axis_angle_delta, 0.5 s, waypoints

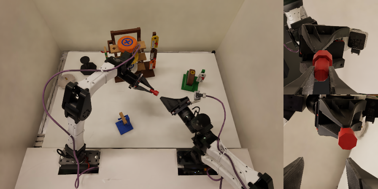R 215 -120 274, 81 56 18, 37 -26 -89, 45. L 278 -58 249, -34 -82 -46, 77 -52 36, 15. Camera -166 -8 964, 50 -1 -86, 0 -100 1

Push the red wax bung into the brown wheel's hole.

right position: -0.1 0.0 1.0; rotation: 0.69 -0.64 0.32 1.6; gripper: 4.4
left position: -0.3 0.4 3.2; rotation: -0.97 -0.21 -0.14 5.6; gripper: 0.0
